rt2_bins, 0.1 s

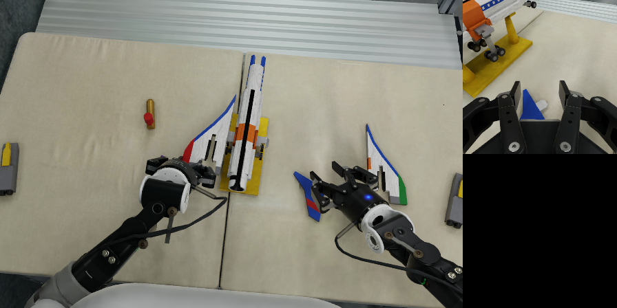R 451 -202 81, 72 47 -51, 50 -86 -7, 53. L 436 88 109, 59 -7 -80, 15 99 3, 39. Camera 98 -28 962, 39 3 -92, 8 -100 0

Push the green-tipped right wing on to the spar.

0 126 116 127 125 133 121 101 128 128 128 128 128 128 255
